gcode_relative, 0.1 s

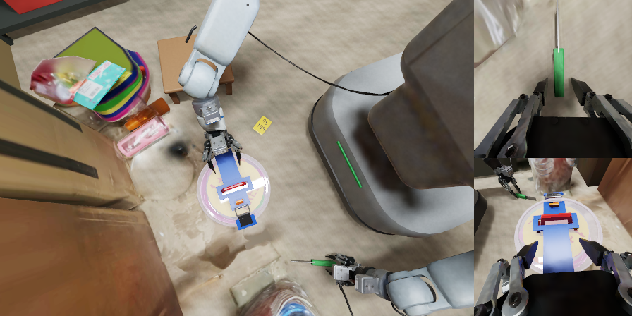R 398 -145 190, 5 71 -71, 100 -7 0, 83. L 184 304 18, 30 -16 -94, -46 -89 0, 44. Camera 418 -16 937, -8 -19 -98, -92 39 0

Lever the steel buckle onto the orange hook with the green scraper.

T1 G91 G1 X0.0 Y0.0 Z0.0 A0.0 B0.0 C0.0 S84.4
T2 G91 G1 X0.0 Y0.4 Z-0.2 A-0.1 B0.0 C0.3 S0.0
